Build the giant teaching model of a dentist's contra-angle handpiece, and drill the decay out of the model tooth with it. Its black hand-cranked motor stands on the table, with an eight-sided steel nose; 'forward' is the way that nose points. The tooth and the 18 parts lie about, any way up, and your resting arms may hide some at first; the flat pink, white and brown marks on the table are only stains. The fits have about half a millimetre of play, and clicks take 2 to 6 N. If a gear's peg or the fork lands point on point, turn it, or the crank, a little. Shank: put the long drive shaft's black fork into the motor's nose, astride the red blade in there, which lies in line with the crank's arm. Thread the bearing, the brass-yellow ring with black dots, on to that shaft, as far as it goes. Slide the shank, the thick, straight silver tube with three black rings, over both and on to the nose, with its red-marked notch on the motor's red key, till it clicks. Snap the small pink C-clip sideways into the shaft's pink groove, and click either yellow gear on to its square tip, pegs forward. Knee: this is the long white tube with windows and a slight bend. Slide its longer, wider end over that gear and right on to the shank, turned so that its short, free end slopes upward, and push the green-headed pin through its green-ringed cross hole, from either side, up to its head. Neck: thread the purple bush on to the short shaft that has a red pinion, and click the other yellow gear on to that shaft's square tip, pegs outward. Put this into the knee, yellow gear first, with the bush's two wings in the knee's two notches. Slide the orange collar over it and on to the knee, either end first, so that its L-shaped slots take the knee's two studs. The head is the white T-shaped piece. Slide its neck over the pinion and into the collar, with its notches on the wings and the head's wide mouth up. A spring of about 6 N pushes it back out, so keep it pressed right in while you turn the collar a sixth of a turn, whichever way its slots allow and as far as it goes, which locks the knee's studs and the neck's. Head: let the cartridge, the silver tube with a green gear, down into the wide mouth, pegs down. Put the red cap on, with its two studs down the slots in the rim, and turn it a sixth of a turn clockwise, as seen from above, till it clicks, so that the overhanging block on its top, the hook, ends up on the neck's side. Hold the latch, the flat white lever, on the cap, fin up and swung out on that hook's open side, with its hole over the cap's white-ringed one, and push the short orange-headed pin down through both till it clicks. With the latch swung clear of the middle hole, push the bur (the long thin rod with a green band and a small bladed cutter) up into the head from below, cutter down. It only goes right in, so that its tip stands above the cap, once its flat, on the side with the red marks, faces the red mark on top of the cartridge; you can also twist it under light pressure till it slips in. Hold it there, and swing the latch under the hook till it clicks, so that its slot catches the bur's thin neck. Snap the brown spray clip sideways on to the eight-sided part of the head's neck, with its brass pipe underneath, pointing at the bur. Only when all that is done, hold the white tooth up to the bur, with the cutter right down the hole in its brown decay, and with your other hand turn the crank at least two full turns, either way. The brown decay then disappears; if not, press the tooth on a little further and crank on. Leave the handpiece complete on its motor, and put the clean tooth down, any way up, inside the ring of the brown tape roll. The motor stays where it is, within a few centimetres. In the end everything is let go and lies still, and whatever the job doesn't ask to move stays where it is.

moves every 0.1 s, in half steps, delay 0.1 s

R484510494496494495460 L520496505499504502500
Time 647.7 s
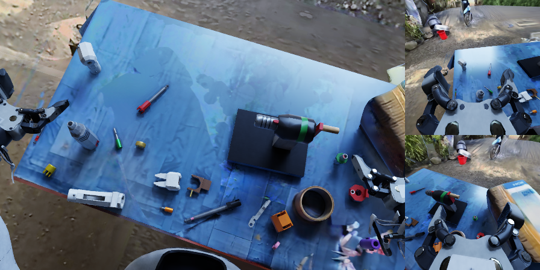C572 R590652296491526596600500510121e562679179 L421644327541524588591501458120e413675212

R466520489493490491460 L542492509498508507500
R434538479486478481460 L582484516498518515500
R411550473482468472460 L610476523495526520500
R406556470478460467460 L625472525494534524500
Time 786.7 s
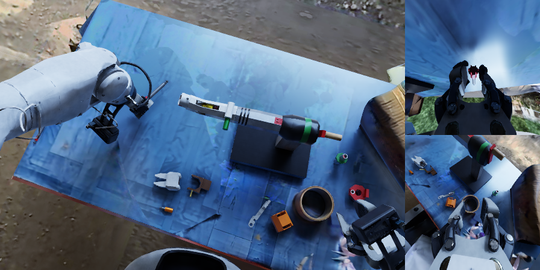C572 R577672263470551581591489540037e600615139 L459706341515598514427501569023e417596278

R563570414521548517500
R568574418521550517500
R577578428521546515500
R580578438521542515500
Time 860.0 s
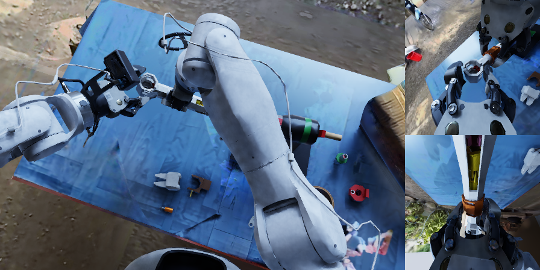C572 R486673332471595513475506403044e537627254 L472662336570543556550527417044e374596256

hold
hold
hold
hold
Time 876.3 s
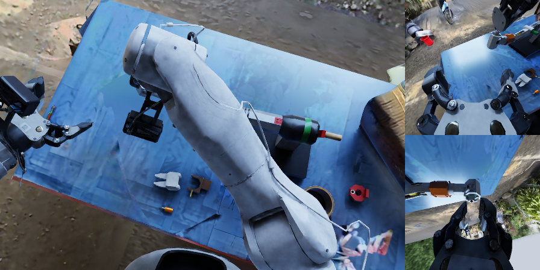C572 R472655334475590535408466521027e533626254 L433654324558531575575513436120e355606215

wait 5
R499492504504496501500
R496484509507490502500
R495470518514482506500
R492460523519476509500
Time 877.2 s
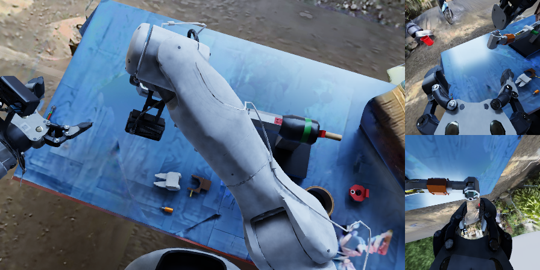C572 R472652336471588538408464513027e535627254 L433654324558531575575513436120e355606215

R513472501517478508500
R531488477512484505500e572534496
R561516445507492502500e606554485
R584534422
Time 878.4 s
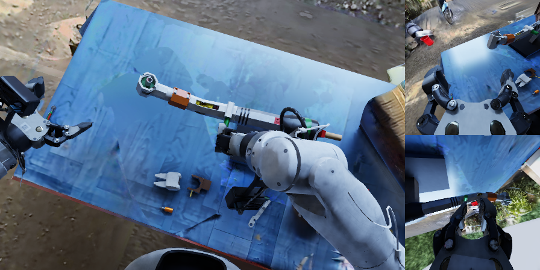C572 R518665300465584542408461500027e589649226 L433654324558531575575513436120e355606215

R616544438496506485500
R614544441496506485500
R615546445496508485500
R618546448493508483500
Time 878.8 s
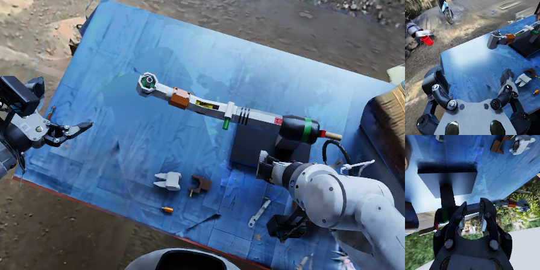C572 R541673289476588541404472505027e603645207 L433654324558531575575513436120e355606215

R621546451493510481500e547458410
R623546457495510481500
R625548463493508481500
R625548465493508483500
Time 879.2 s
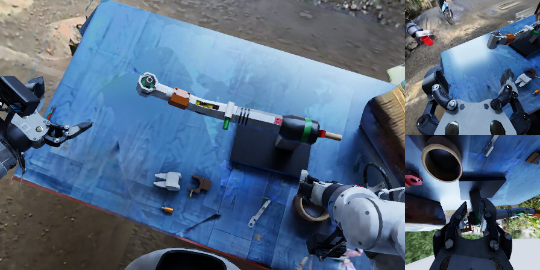C572 R565682280490592538402485511027e611637190 L433654324558531575575513436120e355606215

R629548472493510483500
R630548476493510483500e509466450
R628548483494508487500e503482460
R625548486495508489500
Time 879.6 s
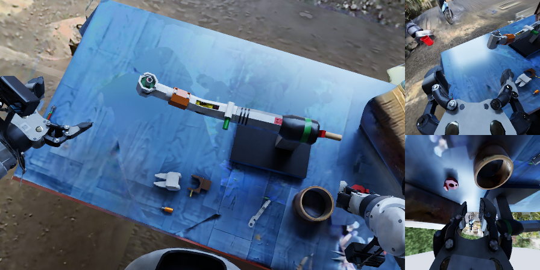C572 R590691277502593536401496516027e615629180 L433654324558531575575513436120e355606215

R599538489493508491500
R569526493496504495500
R532514497e493518491
R513506496e492524494
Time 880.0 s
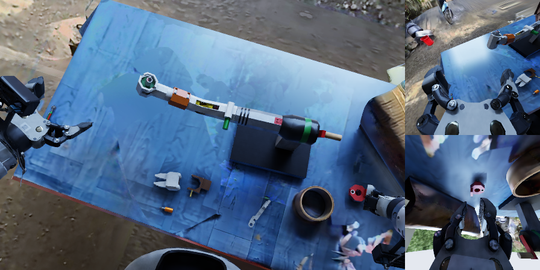C572 R606696275508594534402501519027e615627177 L433654324558531575575513436120e355606215

R498504499
hold
hold
hold
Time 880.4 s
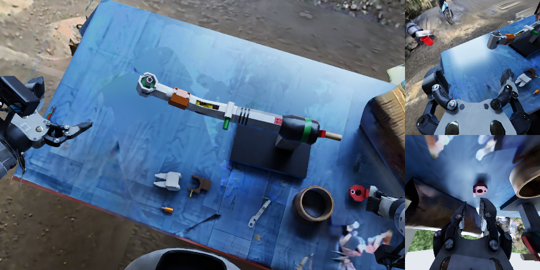C572 R605696275507594534402500519027e614630176 L433654324558531575575513436120e355606215

R500510506
R500516508
R497530513
R499538519502500499500e480556512
R499540517e479554512
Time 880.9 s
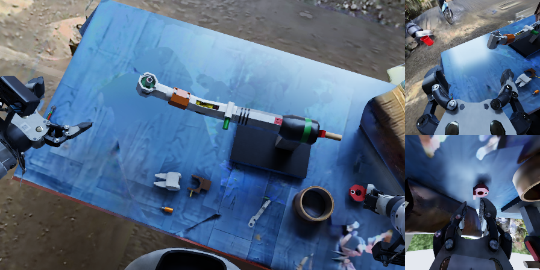C572 R606702278508594534402502519027e612635178 L433654324558531575575513436120e355606215

R496536514
R501524510
R500516506
R501506504
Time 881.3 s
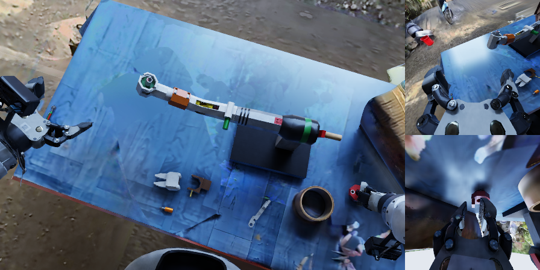C572 R606707279508594535402501519027e610641179 L433654324558531575575513436120e355606215

hold
R499500502500500500473
R499502502500500500473
R500502500500500500485
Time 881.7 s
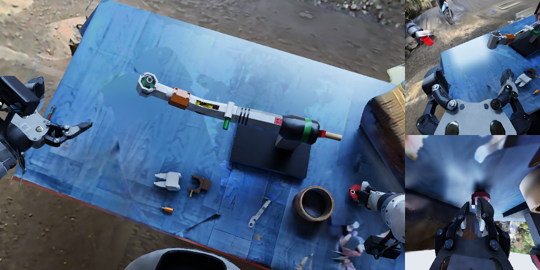C572 R606707280508593535402501519007e610641179 L433654324558531575575513436120e355606215

R499502498500500500494
R499500498500500500494
R499502498500500500494
hold
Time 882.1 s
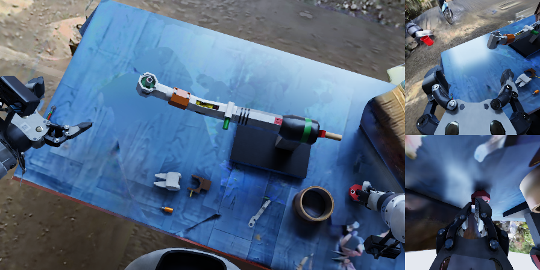C572 R606707280508593535402501519007e610641179 L433654324558531575575513436120e355606215

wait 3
R499490498
R499478498
R499452513503490487495
R498432523506478476495
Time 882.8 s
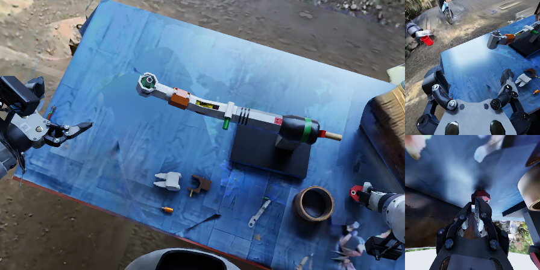C572 R606703280510593535402504517007e611639180 L433654324558531575575513436120e355606215

R492416540513462459494
R491412548516452446494
R483412550517448441495
R479410550516450439495
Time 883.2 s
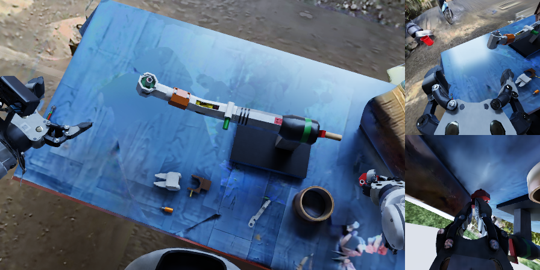C572 R605687288529582549408538489007e613635182 L433654324558531575575513436120e355606215

R473408545518452437495
R468408542518454437495
R461410538518454437494
R456412535518456437495e507482509
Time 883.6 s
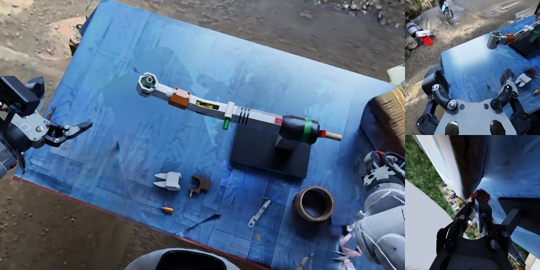C572 R600668297542558570443577470007e614633185 L433654324558531575575513436120e355606215

R449416531518456437495
R444420530517458435495
R433430527519458434495
R425440527519458434494
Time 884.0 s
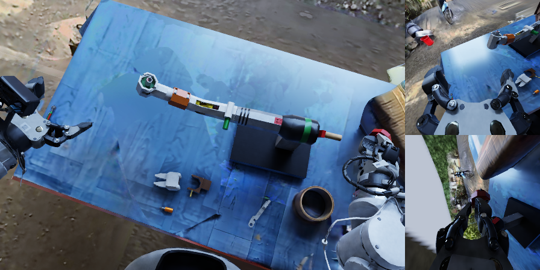C572 R589651304538527588496596473007e614631186 L433654324558531575575513436120e355606215

R418456527517460435495
R416462528519462434495
R413474529518464432495
R413482529520464432495
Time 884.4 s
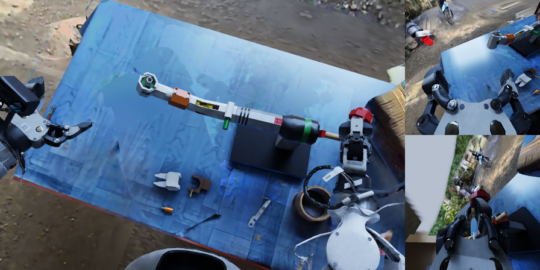C572 R572642310517499598549587492007e613634189 L433654324558531575575513436120e355606215

R408488528523466433495
R409492530525468435495
R402494528526470437495
R403492525528470436495
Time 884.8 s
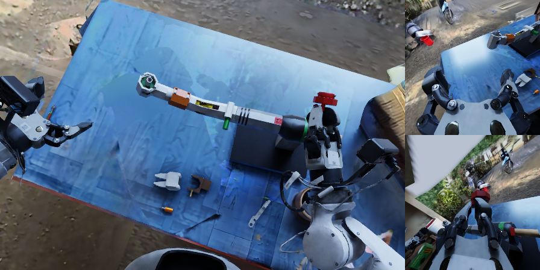C572 R551640315488480597582553521007e611638195 L433654324558531575575513436120e355606215

R400490522532470437495
R402492519536470438495
R400494514536470438495
R401494511539472439495e484488563
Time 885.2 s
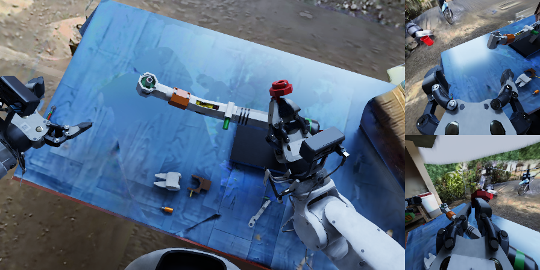C572 R530639317455471584588503548007e608639205 L433654324558531575575513436120e355606215

R402494507543472440495
R403498502545470439495
R408502499545470439495
R410506498548470441495
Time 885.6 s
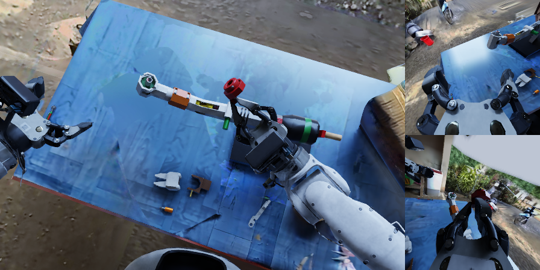C572 R510641317426474562565451558007e604636217 L433654324558531575575513436120e355606215

R416508499550468440495
R420512498552468440495
R430512501554468441495
R434516502554466441495
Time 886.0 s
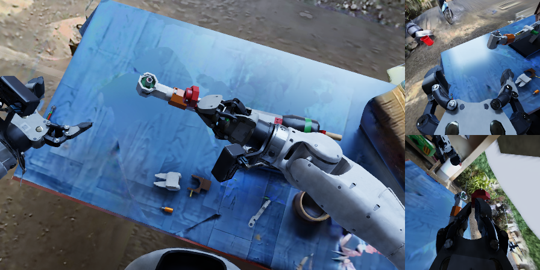C572 R493645315407493536522412542007e597630230 L433654324558531575575513436120e355606215

R444518509554468441495
R451518512556468441495
R462516519555468439495
R468512526557468438495
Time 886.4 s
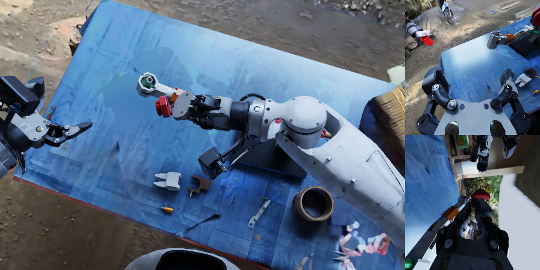C572 R483651316405526516475403505007e588619242 L433654324558531575575513436120e355606215

R475502538557470438495
R481498543557470438495
R487486551557472438495
R491478557557472438495
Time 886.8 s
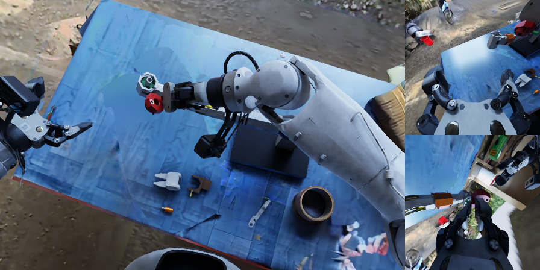C572 R480654324421560514440430461007e575604250 L433654324558531575575513436120e355606215

R493464562556474441495
R496456566556478441495
R494470552541484455495
R491486536529488471495
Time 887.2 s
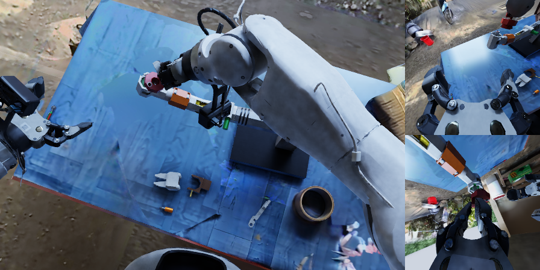C572 R479647336445578529430476433007e561592253 L433654324558531575575513436120e355606215

R495508518513496486495
R494510508505500495495
R497506503
hold
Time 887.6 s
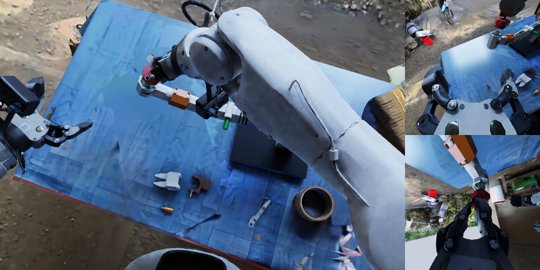C572 R478649338450580533430485430007e556590254 L433654324558531575575513436120e355606215

hold
hold
R498502501500498500495
R496504499
R494506500499498502495
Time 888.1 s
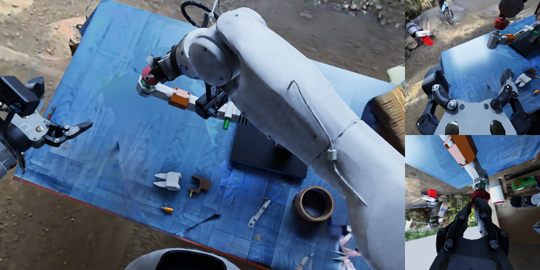C572 R478650338449580532431485430007e556591254 L433654324558531575575513436120e355606215

R494506500
R496502501
hold
hold
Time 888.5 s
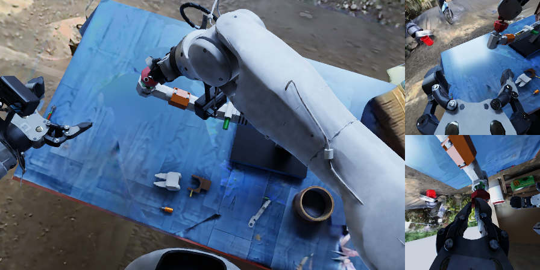C572 R477651339449580532431484429007e556591254 L433654324558531575575513436120e355606215

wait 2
R497500497
R495500497
R495502497
hold
R498506499
R496512499
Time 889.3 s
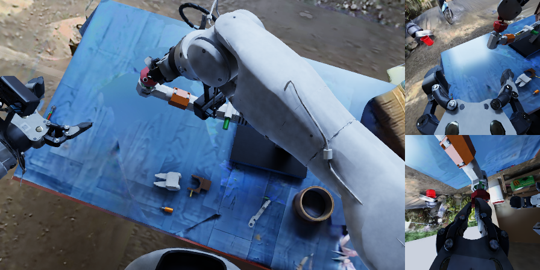C572 R477651338448579532431484429007e555592254 L433654324558531575575513436120e355606215

R494514500
R496514501
R496514501
R496514501
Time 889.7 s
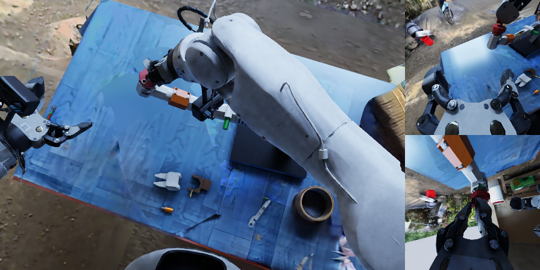C572 R476653338448579532431483429007e555593255 L433654324558531575575513436120e355606215

R496514501
R496514501
R496514501
R496514499
